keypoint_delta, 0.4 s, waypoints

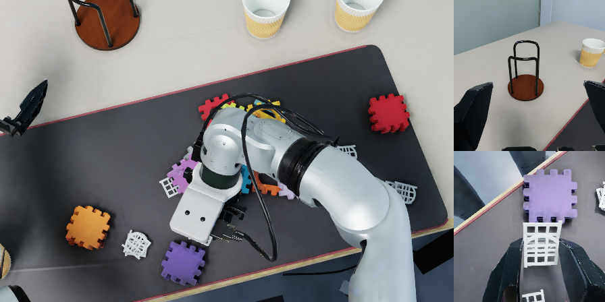R -30 879 189, -19 86 -48, -92 1 40, 27. L -266 744 358, 46 15 87, 88 0 -47, 82. Camera 929, 0 95 32, 100 0 0

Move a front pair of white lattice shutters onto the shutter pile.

R445485471517524549524523544 L500500500
